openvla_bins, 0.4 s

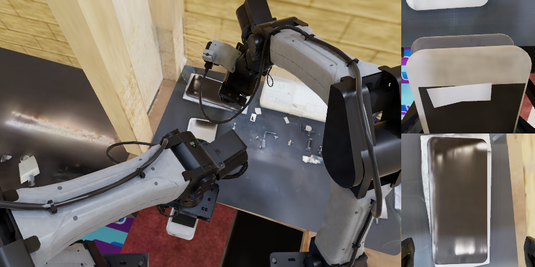R 75 -127 751, -29 17 94, 35 -90 27, 93. L -27 147 631, -5 44 90, 95 28 -9, 60. Camera 703, 0 -42 -91

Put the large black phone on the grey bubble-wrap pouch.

160 137 113 128 128 128 245 131 101 145 128 125 123 51
